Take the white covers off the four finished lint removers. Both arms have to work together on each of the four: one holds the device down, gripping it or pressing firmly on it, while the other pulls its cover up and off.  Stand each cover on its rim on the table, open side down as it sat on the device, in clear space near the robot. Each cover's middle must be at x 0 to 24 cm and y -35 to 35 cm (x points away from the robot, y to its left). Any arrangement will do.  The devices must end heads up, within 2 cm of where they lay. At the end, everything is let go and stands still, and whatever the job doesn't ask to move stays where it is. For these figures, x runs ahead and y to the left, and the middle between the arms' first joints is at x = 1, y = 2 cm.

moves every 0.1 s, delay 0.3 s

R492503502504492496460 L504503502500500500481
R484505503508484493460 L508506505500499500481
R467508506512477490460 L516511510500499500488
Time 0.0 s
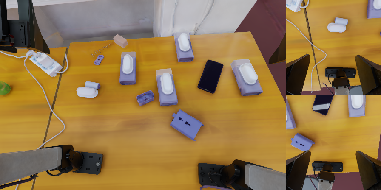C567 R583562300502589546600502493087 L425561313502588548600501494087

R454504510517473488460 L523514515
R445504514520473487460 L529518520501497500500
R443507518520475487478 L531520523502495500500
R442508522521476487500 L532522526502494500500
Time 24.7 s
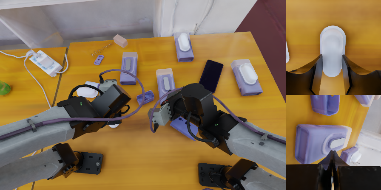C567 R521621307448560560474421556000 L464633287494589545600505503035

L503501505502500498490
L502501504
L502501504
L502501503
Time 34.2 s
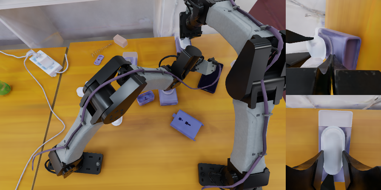C567 R546620379498581559600499505034 L546626361551536578510588453000

R501467494 L496514496496500503500
R501467494 L496515496496500503500
R501467494 L496514496496499503500
R501468495503500501490 L496514496496500503500
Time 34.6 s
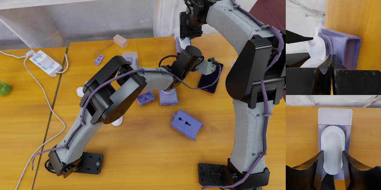C567 R546620378498581558600499505034 L546626361551536578510588453000

R500471497503500501490 L496514496496500503500
R500479499503500501490 L496514496496500503500
R500491500 L496514496496499503500
R500503499 L496515496496500503500
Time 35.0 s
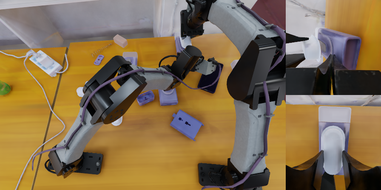C567 R546614377498581559600499505034 L546626361551536578510588453000

R500509499 L496515496496500503500
R500508500 L496514496496500503500
R500508500 L496515496496500503500
R500507500 L496515496496500503500
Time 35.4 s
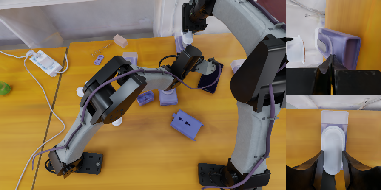C567 R546609377498579561600499505034 L546626361551536578510588453000

R500507500 L496514496496500503500
R500507500 L496515496496500503500
R500507500 L496515496496500503500
R500507500 L496514496496500503500
R500507500 L496514496496500503500
R505497498 L501497501496500503500
R509488496 L505479505496500503500
R518467490 L505480505496500503500
R526446486 L504481505
R536428476 L504481504
R542422465 L504480505502500497500
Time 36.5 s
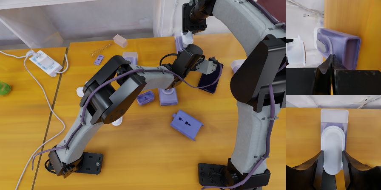C567 R546609375498581559600499505034 L547626361550541576506586449000

R542431444 L504481505502500497500
R537436433501498499490 L504480505502500497500
R532456422501498499490 L505481505502500497500
R527474420502497499490 L505481504503500496500
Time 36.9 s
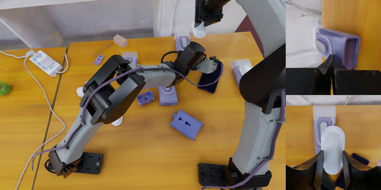C567 R558592369499581559600500502034 L547626361549543576505586448000

R522495423503497499490 L505481504503500496500
R519503432506497499490 L504482504504500496500
R516507438508497499490 L504483504504500496500
R515507441509497499490 L504483504504500496500
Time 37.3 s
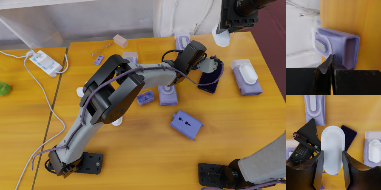C567 R567584340499584555600501501034 L547626361548545575504585447000

R514511443510497498490 L504483504504500496500
R513516444510497498490 L504484504504500496500
R510525447509497498490 L504484504504500496500
R508532451508497498490 L504484504504500496500
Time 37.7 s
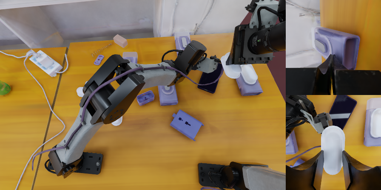C567 R572593311499584555600501500034 L547626361548545575504585447000

R504538460507497499490 L504484504503500497500
R501541467507497499490 L504485504503500497500
R499541479507497498490 L504485503503500497500
R498540486508497498490 L503487502503500497500
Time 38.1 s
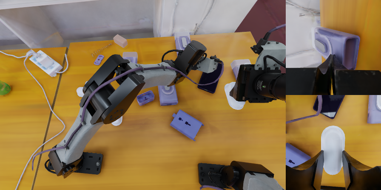C567 R574605293500583555600501499034 L547626361548545575504585447000

R497535496508498498490 L502489502503500498500
R497531501509498498490 L502490501502500498500
R497523507509498498490 L501492501
R497519510509498498490 L501493501
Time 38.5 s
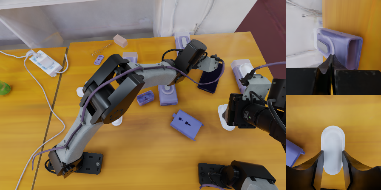C567 R572622282499584554600502500034 L547624362549543576506585448000

R498511512509499498490 L500494500
R499508512508500498490 L500494500
R500503510507501498490 L500495500
R501502506504501498490 L500497500
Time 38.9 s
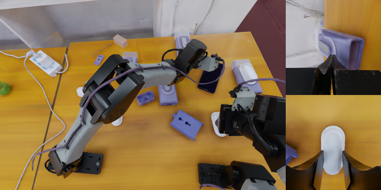C567 R571631280497583556600502502034 L547624362549542576506585448000

R502502503502501499490
R502502502 L499502500
R502501503 L499503500
R502501503503501499490 L499502500
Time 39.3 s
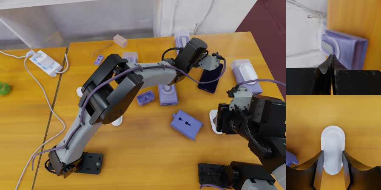C567 R570632282498580559600501503034 L548622362550541576507586449000

R502501502 L499502500
R502502501 L500502500
R501502499 L499502500
R501502499 L499502499
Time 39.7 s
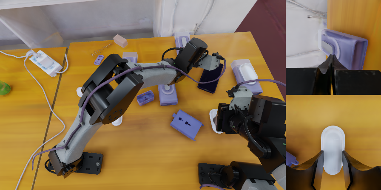C567 R570632283498579561600500502034 L548622362550541576507586449000

R501502498 L499502500
R501502498 L500502500
R501502498 L499502500
R501499498499500499535 L499502500
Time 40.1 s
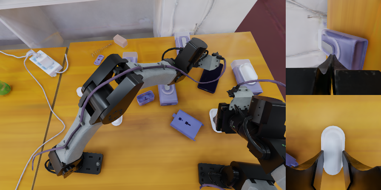C567 R570632283498579562600500502034 L548622362550541576507586449000

R501496498499500499535 L500502500
R501488498499500500526 L500502499
R500479500 L500502499
R500461502 L500502499
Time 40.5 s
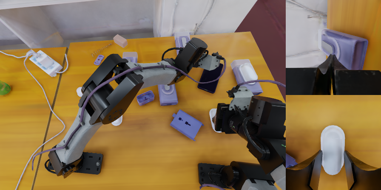C567 R571633283499579561600500502067 L548622362550541576507586449000

R501444505 L500502499
R508429514499498500500 L500502500
R515426516495497500500 L499502500
R526435525492496500500 L500502500
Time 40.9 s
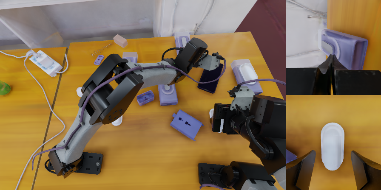C567 R571626284499579561600500502068 L548622362550541576507586449000

R529450530489493501500 L500502500
R533471537489491501500 L501496498502505501500
R536483544491490501500 L503490497504509502500
R537494547493490501500 L512484487505513503500
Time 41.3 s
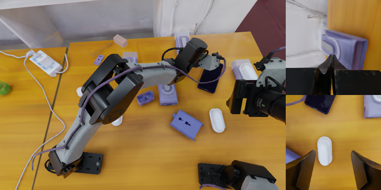C567 R580604294503580559600498497068 L548622362550541576507586449000

R537498549494490501500 L521478479506516502500
R534501546495490501500 L536477466507517501500
R531503543496491501500 L547481455507518502500
R526506535495491502500 L559489441507519502500
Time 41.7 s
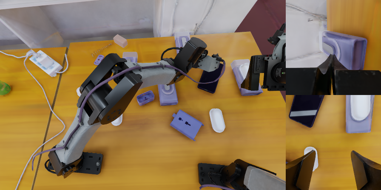C567 R594604310501587549600498500068 L549620361554541573500587451000

R523508530494492502500 L565492436507520502500
R518509524494492503500 L565493439508519501500
R514510518493493503500 L562496445508517501500
R509507512495494503500 L558508450507516503500
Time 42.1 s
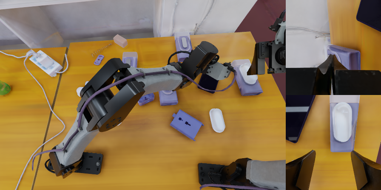C567 R606609325500590544600497506068 L566614344566538565490590458000

R506505508497495503500 L555525452505516506500
R503501503498496503500 L550537456504516509500
R502497501498497503500 L546541458504517511500
R501496501499497503500 L542541463504517511500
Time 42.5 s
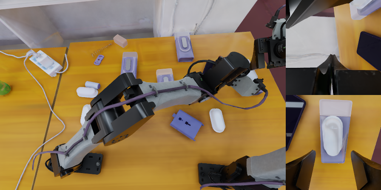C567 R609613330499591541600498508068 L583604331576528558489594468000

R500495500499497503500 L539540466504517511500
R499496499499497503500 L535541472504518511500
R499497499499497503500 L532543475504518512500
R496498499498497504500 L528543476505520511500
